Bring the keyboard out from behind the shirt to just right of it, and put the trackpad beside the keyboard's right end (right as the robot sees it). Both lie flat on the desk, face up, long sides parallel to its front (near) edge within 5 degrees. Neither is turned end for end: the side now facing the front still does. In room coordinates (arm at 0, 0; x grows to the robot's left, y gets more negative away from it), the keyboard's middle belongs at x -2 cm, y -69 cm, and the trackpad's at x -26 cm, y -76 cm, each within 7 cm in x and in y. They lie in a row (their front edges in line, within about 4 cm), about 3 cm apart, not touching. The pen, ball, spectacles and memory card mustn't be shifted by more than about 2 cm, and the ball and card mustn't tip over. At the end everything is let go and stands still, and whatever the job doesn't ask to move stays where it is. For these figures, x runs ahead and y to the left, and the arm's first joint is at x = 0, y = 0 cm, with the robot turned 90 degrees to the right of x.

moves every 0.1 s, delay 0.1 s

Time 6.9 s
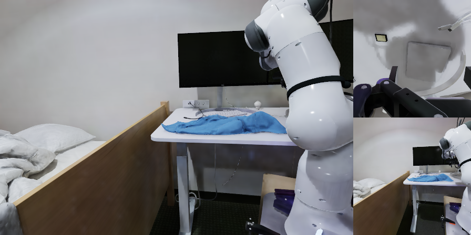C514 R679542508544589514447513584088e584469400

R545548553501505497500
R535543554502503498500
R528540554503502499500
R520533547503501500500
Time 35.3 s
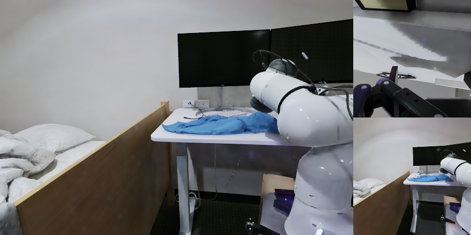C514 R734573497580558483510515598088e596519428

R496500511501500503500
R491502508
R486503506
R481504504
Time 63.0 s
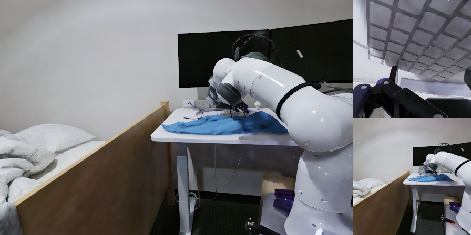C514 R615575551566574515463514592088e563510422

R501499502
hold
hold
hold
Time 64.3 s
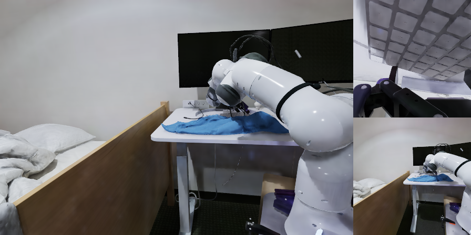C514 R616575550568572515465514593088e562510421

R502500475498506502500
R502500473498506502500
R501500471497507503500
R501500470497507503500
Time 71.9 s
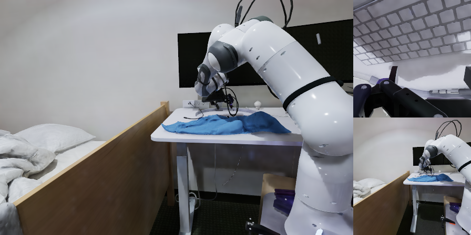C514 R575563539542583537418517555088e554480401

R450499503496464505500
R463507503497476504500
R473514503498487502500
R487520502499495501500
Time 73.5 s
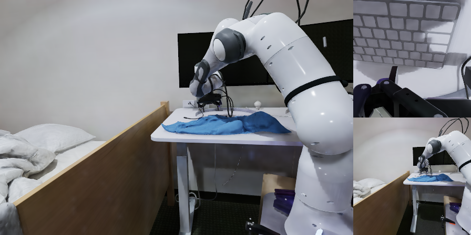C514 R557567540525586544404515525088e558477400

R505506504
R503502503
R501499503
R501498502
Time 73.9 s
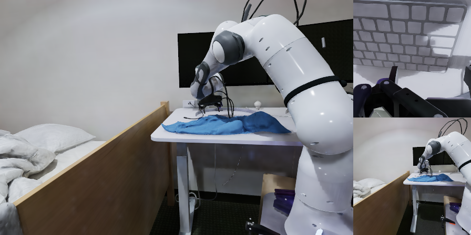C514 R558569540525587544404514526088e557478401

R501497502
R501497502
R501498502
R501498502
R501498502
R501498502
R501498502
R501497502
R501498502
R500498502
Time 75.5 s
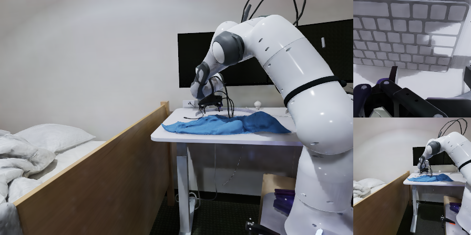C514 R558570541525586544404514526088e557479401

R502512500
R502510499
R502509499
R503508498
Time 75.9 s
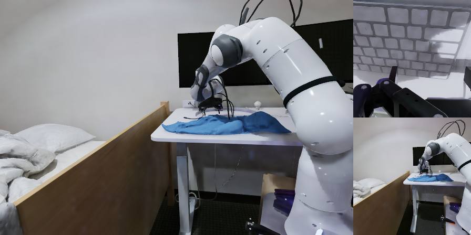C514 R558573541525586544404515525088e556480402

R503507498
R504506498
R504506497
R504506497
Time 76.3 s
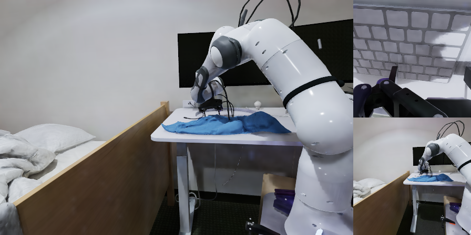C514 R559575541525586544404515525088e556481402

R503506497
R502506497
R502505497
R501504497
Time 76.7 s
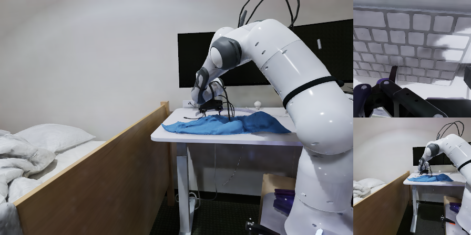C514 R559576541526586544404515525088e556481403

R501504497
R501504496
R501503496
R501503496
R501503496
R501503496
R501503496
R501503496
R501503496
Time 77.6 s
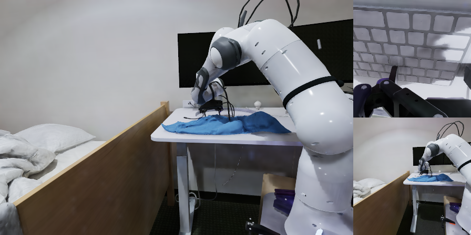C514 R559576541525586545404515525088e556481403

R501503496
R501503496
R501501496
R500498496
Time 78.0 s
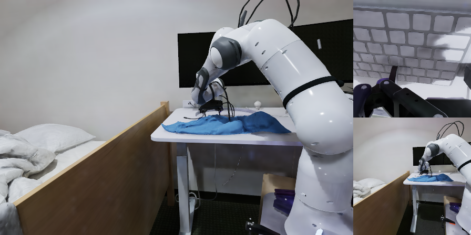C514 R559576541525586545404515526088e556481403

R501498496
R501498496
R503498496
R505498496
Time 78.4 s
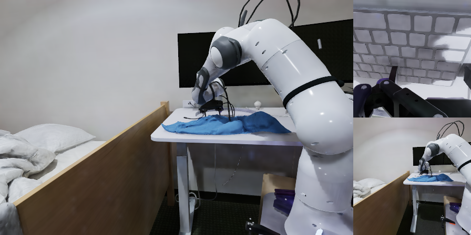C514 R560576541525586545405514526088e556481403

R508498495
R511498495
R513498494
R513498494498499500500
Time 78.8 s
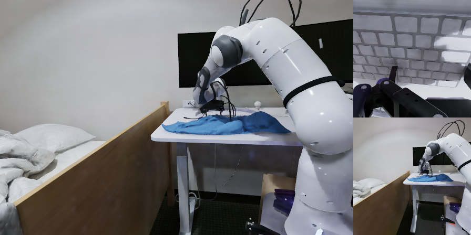C514 R561576540525586544405514527088e557480402

R514498493
R516498493
R519498492497498500500
R521498492497498499500
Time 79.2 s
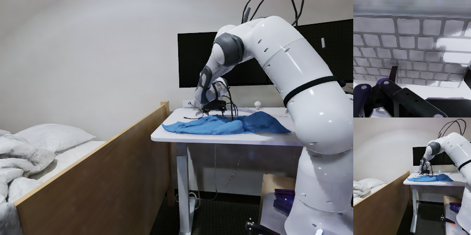C514 R565576539525587544405513528088e558479402

R523498491497498499500
R523498491497498499500
R523498491497498499500
R523498491496497500500
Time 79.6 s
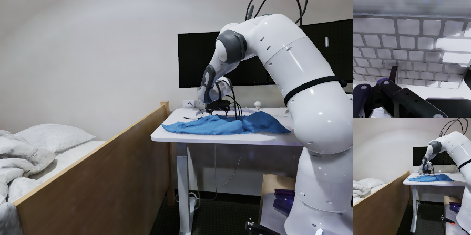C514 R571576537525587542405513529088e561477401

R523498491496498500500
R523498492496498500500
R523498492496498500500
R522498492496498500500
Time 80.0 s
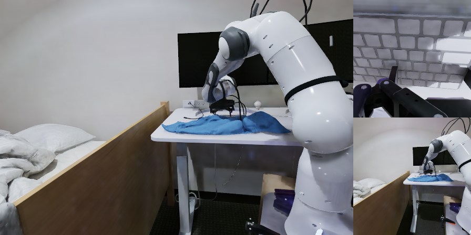C514 R576576535524588541405513529088e563476401

R522498492496498500500
R522498492496499500500
R523498492496499500500
R522498491496499500500
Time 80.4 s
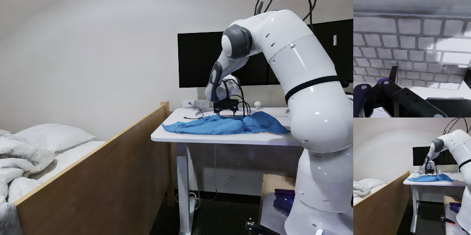C514 R582577534524589539405513529088e566474401

R521498492496499500500
R520498492496499500500
R518498493497498500500
R516498493497498500500
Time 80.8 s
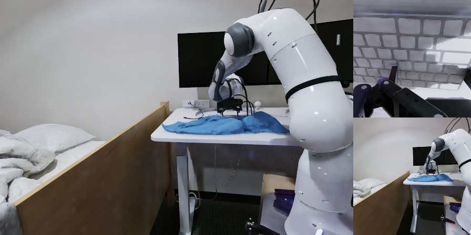C514 R587577533524589538405513530088e567473401

R514498494497498500500
R513498494497498499500
R511497495497498499500
R508497496497498499500
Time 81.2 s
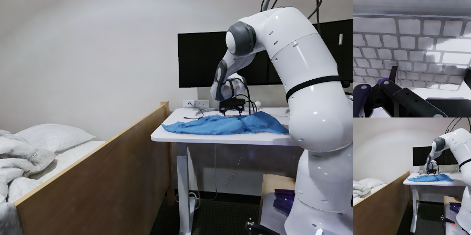C514 R590577532524590537405513530088e569473401

R507497497497498499500
R506497497497498499500
R506498497497498499500
R506497497497498499500
R506497497497498499500
R506497497497498499500
R506497497497498499500
R506497497497498499500
R506498498
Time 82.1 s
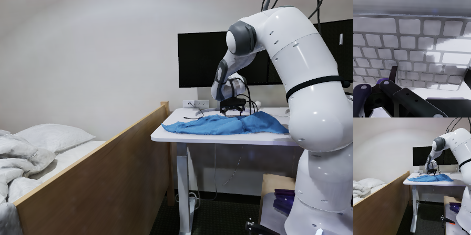C514 R590577531524590537405514529088e569472400

R504498499
R501498501
R499498502
R498498502
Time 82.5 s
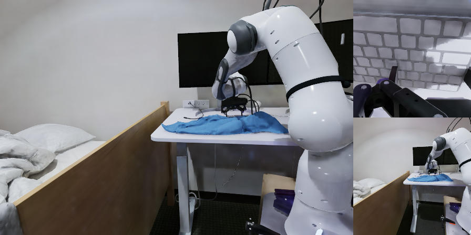C514 R592576530524590535405515528088e570472400

R498498502
R498498502
R498498502
R498498502
R498498502
R498498502
R498498502
R501498502
R504498502501501500500
R507498501
R511498501500502501500
R515498500
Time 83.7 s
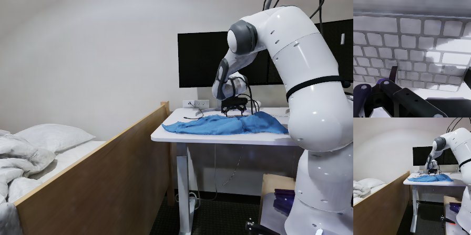C514 R592576530524591535405515528088e570472400

R518498500500502501500
R519498499500502500500
R519498499500503501500
R520498498
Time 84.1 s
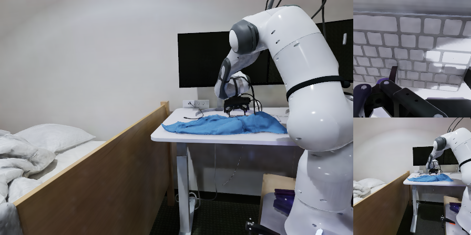C514 R597576530525591533406515530088e572472401

R521498497500502501500
R522498496499502501500
R521498495
R520498494500502501500
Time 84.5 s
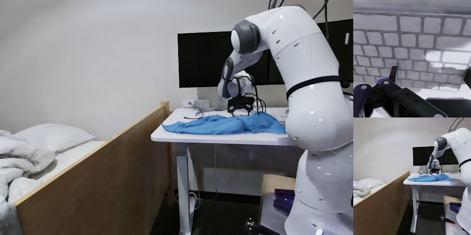C514 R604576528525592531406515531088e574471401

R519498494
R520499492500502501500
R519499491
R519498491
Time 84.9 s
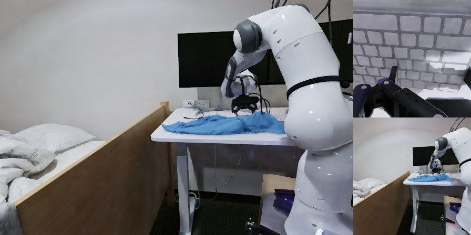C514 R609577527525592530407515533088e576471401

R519498490500501501500
R519498489
R519499488500500501500
R518499488
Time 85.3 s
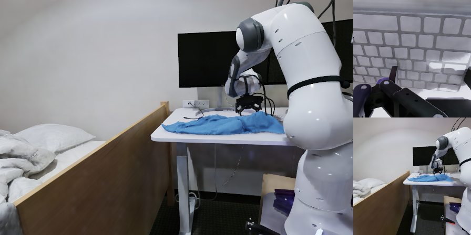C514 R614576525525592529407515533088e578470401

R517499488500500501500
R515499490
R514499490500500501500
R512500491
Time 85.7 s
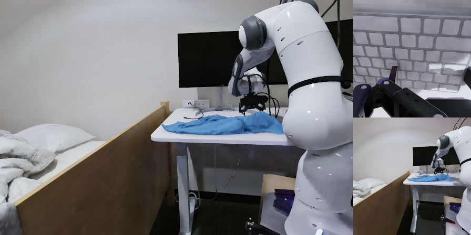C514 R619576522525593528407515532088e580469400

R511499492501499501500
R507499494
R505499495
R503499497
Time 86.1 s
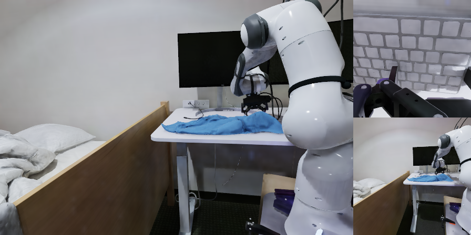C514 R621576521524593527406515531088e581468399

R502500498
R502500498
R502500498
R502500498
R502500498
R502500498
R502500499
R502500499
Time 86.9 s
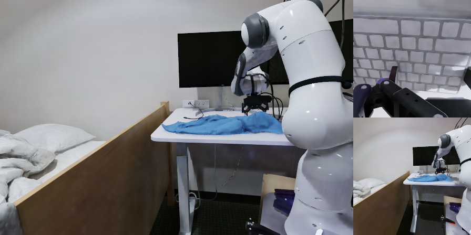C514 R622576520524593528406515531088e581468399

hold
hold
hold
hold
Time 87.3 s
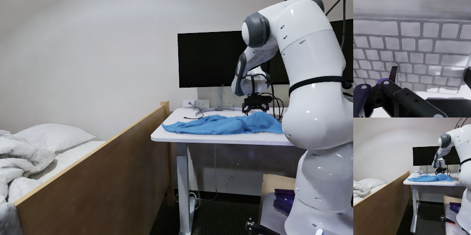C514 R622576520524593528406514532088e582467398

hold
R497498502
R493497503
R493496506
R492495508
R493495511
R494495514
R496497516
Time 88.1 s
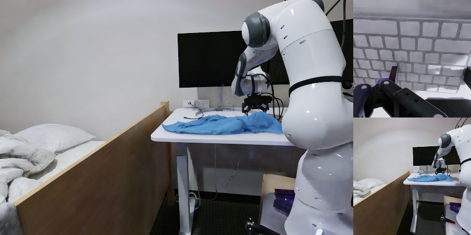C514 R622576520524593529406514531088e582467398

R498499517
R500502515
R501504512
R501505510
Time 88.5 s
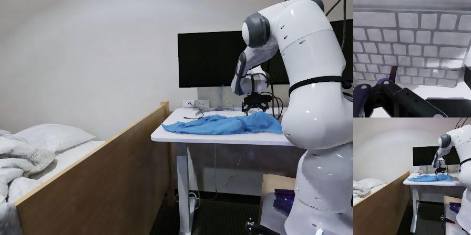C514 R622575522523593530406513532088e582468398

R500505510
R501504508
R504503507
R507503504498500500500
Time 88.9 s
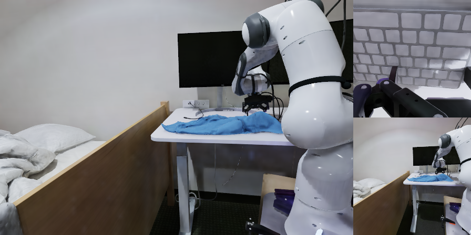C514 R623575522523593530406513532088e582468399

R510503502
R513503499
R516503496
R517504494
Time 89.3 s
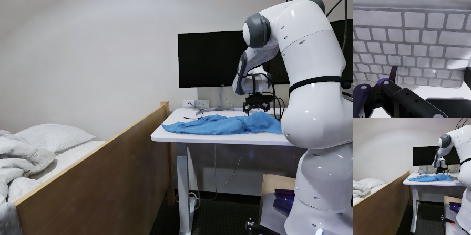C514 R624575521523593530406513531088e583468399

R517505491497500500500
R517505489497500500500
R516505487497500500500
R514505486497500500500
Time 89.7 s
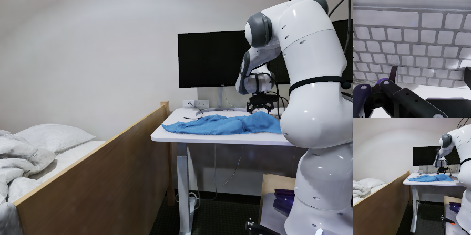C514 R630575519523593529406513531088e585467398

R513505486497500500500
R513505486497500500500
R513505487497500500500
R512505487497500500500
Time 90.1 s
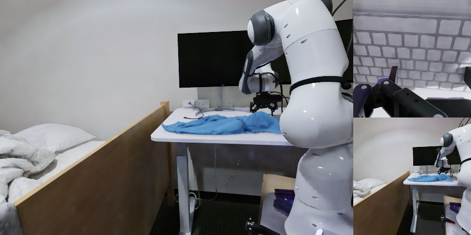C514 R633575517522593529406513531088e586466397

R511505488497500500500
R509505489497500500500
R508505490497500500500
R506505492
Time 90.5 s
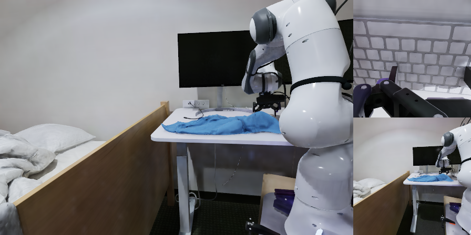C514 R636575514522593528406513530088e587466396

R504505494
R502504496
R502504496
R501504496
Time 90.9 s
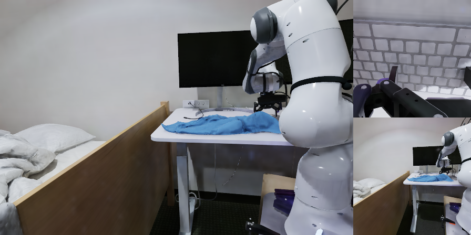C514 R637575513522594528406513530088e588465396

R502504496
R502504496
R501504496
R501504496
R501504496
R501504496
R502504496
R501504496
R501497496
R501490497
R495487502
R488484509500500499500
R479484518503500498500
R471486525504500497500
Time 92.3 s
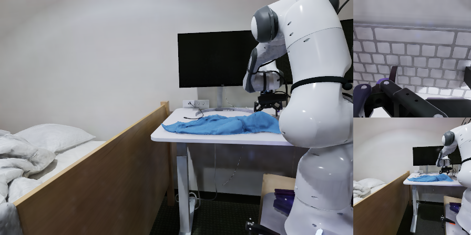C514 R636574512521594526405513530088e588465395

R466488528505502497500
R465490531506503496500
R467492533507503496500
R469494535507503496500
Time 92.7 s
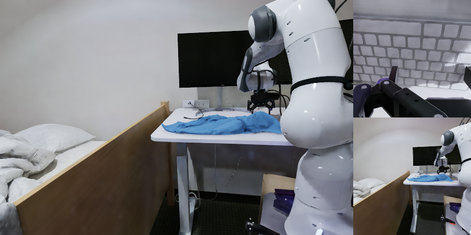C514 R626572517521594528405512529088e585465395

R480497530506503496500
R490500525505503496500
R498503520504503496500
R502504518504503496500
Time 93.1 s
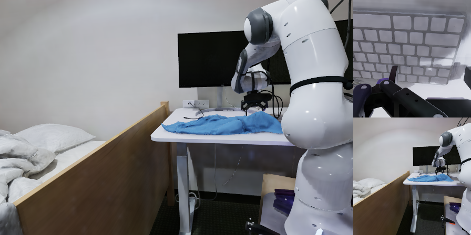C514 R620573521521593530405512530088e583466396

R503504517504503496500
R503504516504502497500
R503503516504502497500
R503502515504502497500
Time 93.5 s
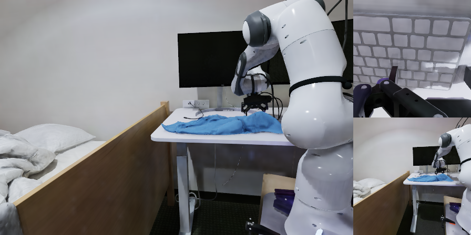C514 R621576521523593530406513530088e582467398

R503501515504502498500
R502501514504502498500
R502500514504502498500
R501500514504502498500
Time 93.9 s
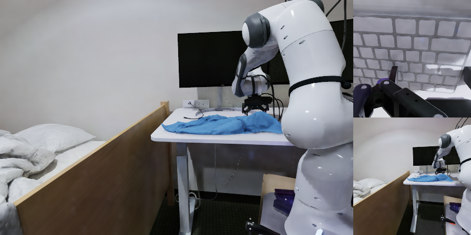C514 R622577521523592530406514531088e582468399

R500500513504502498500
R499500513504502498500
R499500513503502498500
R499500513503502498500
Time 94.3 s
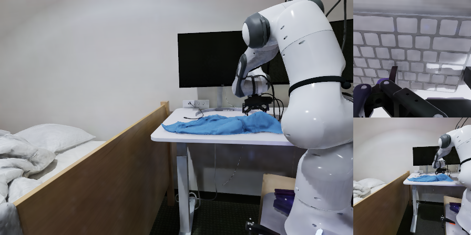C514 R622577521523592531406514531088e582468399

R499500513503502498500
R499500513503502498500
R499500513503502498500
R499500513503502498500
R499500512503501498500
R498500510
R498501506
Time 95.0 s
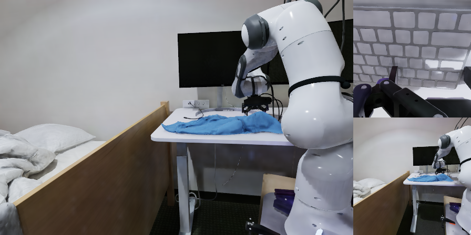C514 R623577523524591532406514532088e582469400

R498501503
R498501502
R498501501
R498501501
R498501501
R498501501
R498501501
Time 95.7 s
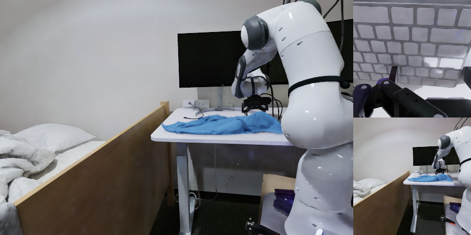C514 R623577524525591533406514532088e582469400

R498501501
R498501501
hold
hold
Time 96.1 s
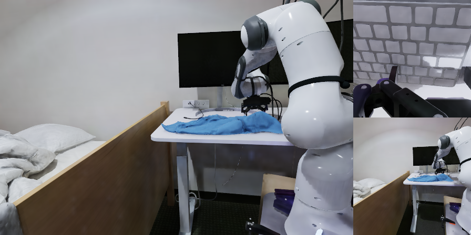C514 R622577524525591533406514532088e581469400

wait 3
R502499499
R503498498
R504498498
R505498498
R509498495
R512498493
R514498491
R515499489
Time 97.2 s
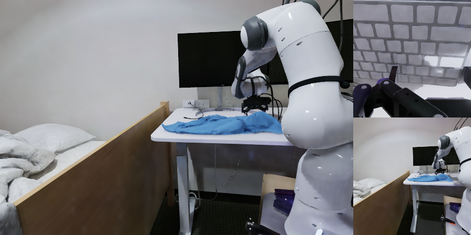C514 R623577524526591533407514533088e581469400

R515499487499499501500
R516499485
R518499482498498501500
R521499479498498502500
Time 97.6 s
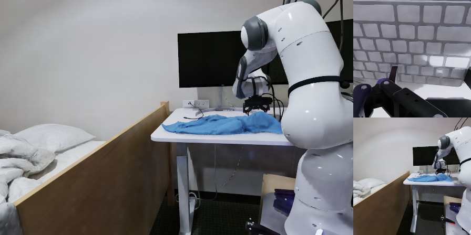C514 R625576524526591533407515534088e582469400

R522499477497498502500
R522499475497497502500
R520499475497497502500
R518499474497497502500
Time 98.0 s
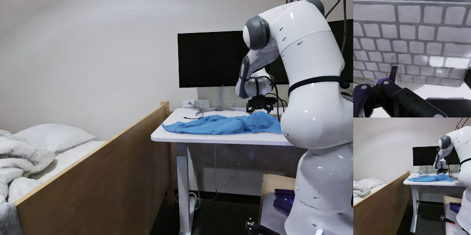C514 R630576522527591533407515534088e584469400

R516499474497497503500
R516499474497497503500
R515499475497497503500
R514499476497497503500
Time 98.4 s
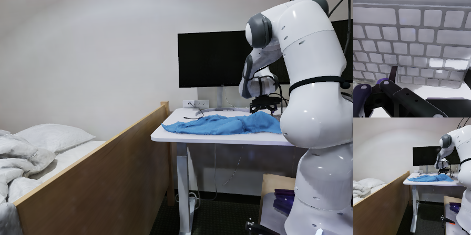C514 R634576519527591532407516534088e585468399

R512499477497497503500
R511499478497497503500
R508499480497497503500
R506499482498497503500
